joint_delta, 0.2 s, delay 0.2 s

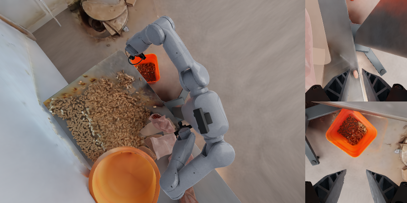R joints 44 -27 -111 -87 75 26 23, 215 -560 35, -12 -14 -98, 50 -86 6, 32. L joints -3 -72 65 -140 -100 20 41, 76 104 17, -7 -9 -99, -98 -16 8, 19. Camera 248 -114 1255, -1 -4 -100, -95 30 0

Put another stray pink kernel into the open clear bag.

R500500500500500500500501 L506500505502511493506481
